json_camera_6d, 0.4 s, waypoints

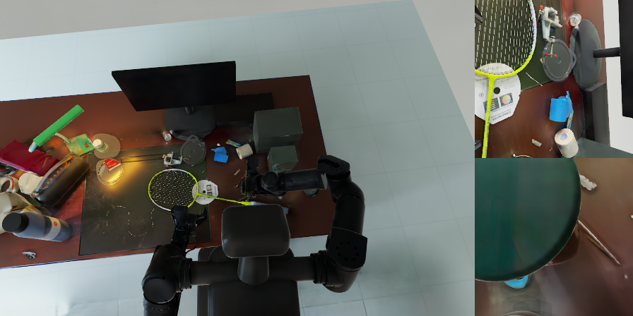R 57 167 1347, -1 33 94, 100 9 -2, 0. L -192 200 1216, 10 -57 81, 99 10 -6, 107. Camera 1344, 0 -33 -94
{"right": {"position": [0.057, 0.167, 1.347], "rotation": [0.089, -0.940, 0.329, 0.996, 0.086, -0.022], "gripper": 0.000}, "left": {"position": [-0.192, 0.200, 1.216], "rotation": [0.044, -0.813, -0.581, 0.994, 0.096, -0.060], "gripper": 0.107}}

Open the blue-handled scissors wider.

{"right": {"position": [0.047, 0.175, 1.346], "rotation": [0.102, -0.936, 0.337, 0.995, 0.098, -0.031], "gripper": 0.000}, "left": {"position": [-0.192, 0.200, 1.216], "rotation": [0.044, -0.813, -0.581, 0.994, 0.096, -0.060], "gripper": 0.107}}
